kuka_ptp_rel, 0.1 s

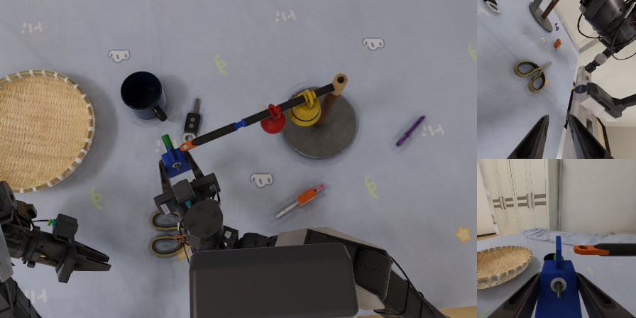R joints 65 135 -82 -55 -48 -10, 368 133 186, 91 30 -28, 32 -95 3, 44. L joints 22 115 -59 66 -45 89, 200 290 110, -28 -79 -55, -58 -32 75, 26. Camera 168 32 1002, 23 -2 -97, -8 -100 0

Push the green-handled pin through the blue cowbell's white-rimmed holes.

R: PTP_REL {A1 -0.39, A2 -0.64, A3 1.16, A4 -0.39, A5 0.42, A6 0.02}
R: GRIP(0.0)
L: GRIP(26.2)
